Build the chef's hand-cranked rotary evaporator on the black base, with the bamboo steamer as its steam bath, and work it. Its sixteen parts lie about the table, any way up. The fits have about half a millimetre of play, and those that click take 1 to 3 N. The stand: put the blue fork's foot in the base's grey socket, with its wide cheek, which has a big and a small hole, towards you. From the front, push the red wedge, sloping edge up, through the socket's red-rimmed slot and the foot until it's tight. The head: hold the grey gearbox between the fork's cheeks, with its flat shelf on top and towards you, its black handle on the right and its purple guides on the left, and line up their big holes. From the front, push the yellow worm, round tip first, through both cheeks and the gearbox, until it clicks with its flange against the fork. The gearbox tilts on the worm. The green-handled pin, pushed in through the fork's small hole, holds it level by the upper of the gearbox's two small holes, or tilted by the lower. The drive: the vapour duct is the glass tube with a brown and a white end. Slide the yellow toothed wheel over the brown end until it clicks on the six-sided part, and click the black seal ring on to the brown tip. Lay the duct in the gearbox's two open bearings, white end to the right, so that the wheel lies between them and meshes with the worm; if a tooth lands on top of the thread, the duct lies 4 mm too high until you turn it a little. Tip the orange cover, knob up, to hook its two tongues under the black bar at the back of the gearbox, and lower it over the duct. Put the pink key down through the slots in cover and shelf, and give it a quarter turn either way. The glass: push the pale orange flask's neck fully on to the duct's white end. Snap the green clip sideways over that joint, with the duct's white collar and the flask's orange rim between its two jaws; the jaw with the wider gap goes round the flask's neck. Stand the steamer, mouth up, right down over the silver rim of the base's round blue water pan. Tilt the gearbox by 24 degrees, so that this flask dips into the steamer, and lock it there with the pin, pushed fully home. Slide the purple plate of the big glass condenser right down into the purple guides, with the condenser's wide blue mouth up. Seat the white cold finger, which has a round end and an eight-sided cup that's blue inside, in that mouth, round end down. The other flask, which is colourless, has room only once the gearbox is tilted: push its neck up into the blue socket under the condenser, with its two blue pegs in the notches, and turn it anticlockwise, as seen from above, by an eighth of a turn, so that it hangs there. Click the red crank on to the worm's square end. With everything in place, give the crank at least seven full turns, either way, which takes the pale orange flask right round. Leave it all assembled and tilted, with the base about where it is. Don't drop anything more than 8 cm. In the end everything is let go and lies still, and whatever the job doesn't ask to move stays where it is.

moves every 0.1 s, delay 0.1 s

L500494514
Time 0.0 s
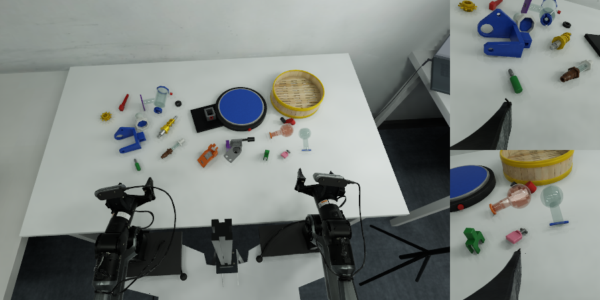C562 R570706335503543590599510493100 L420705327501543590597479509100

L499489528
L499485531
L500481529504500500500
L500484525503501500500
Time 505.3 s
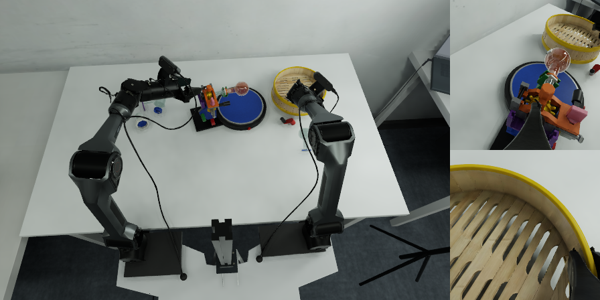C562 R590713414559572538554499416010 L469674403572547551562487423054

hold
hold
R492494510500495501491
R484489520499491501491
R476484528499486501491
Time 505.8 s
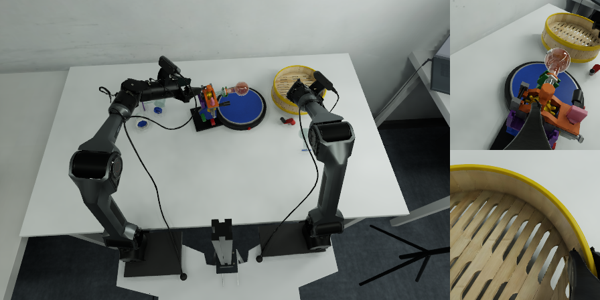C562 R589711416557572540556501417010 L469674403572547551562487423054

R473484531498483501491
R472488529497482501491
R470496531498481500491
R468501532498480499491
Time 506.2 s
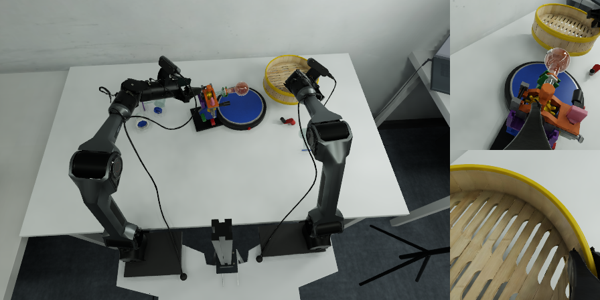C562 R581704425550572548569501428010 L469674403572547551562487423054

R473506527499483499491
R472509526500483500491
R474511524501485500491
R475511522501486500491
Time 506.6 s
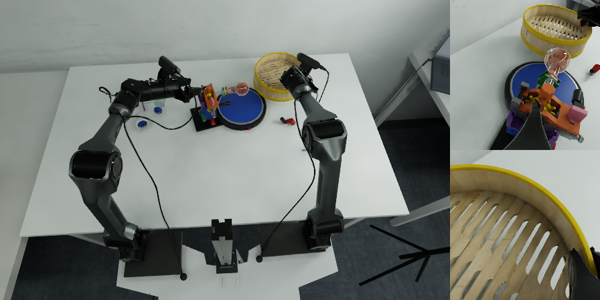C562 R574704432543572554579500438010 L469674403572547551562487423054

R477512518501488500491
R478512514501490500491
R480511512501491500491
R483510510501492500491
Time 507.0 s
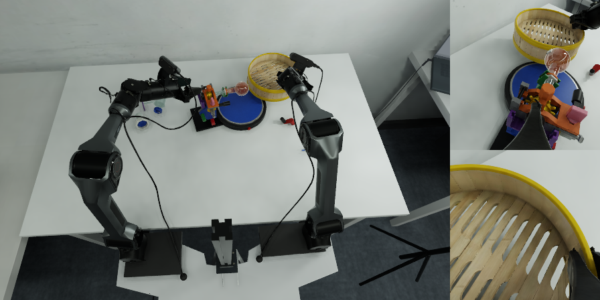C562 R569707435538572559584500446010 L469674403572547551562487423054

R487507509501494500491
R489508506501495500491
R489509504501495500491
R488510502501496500491
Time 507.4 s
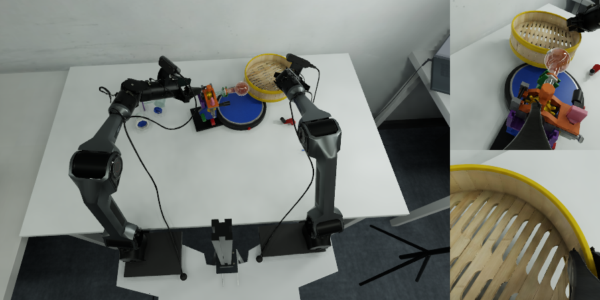C562 R567708437536571561586500449010 L469674403572547551562487423054

R488512501500496500491
R490510501500497500491
R492507502500497500491
R494506502
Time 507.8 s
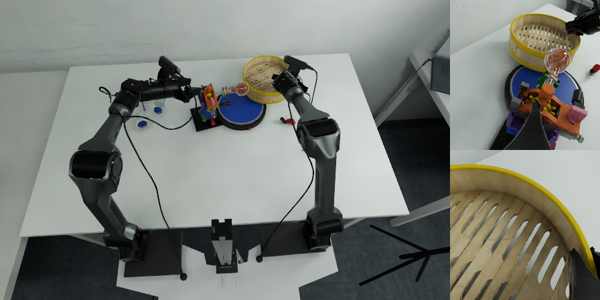C562 R565710436535571561586500450010 L469674403572547551562487423054

R494506502
R494506503
R494506503
R495506502
R497505501
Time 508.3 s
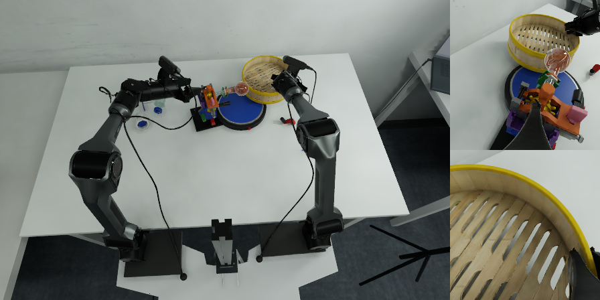C562 R564710436534571561587500451010 L469674403572547551562487423054

R498503500
hold
hold
hold
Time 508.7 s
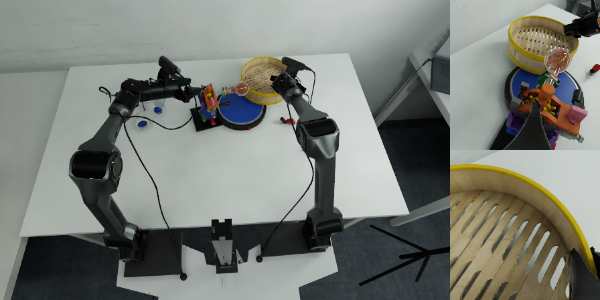C562 R563711437534571562588500452010 L469674403572547551562487423054

R492500493
R483501486501500501491
R473500477
R468497473
R475496480
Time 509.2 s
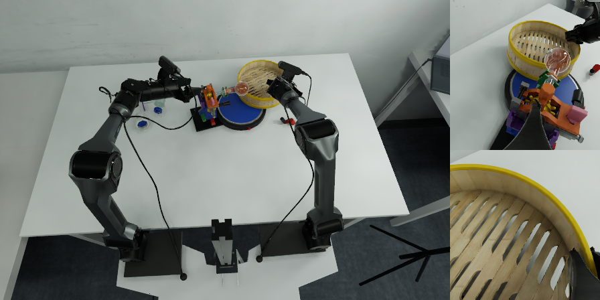C562 R557713430533571562588501452010 L469674403572547551562487423054

R476496479
R475498476
R483497479
R481497478
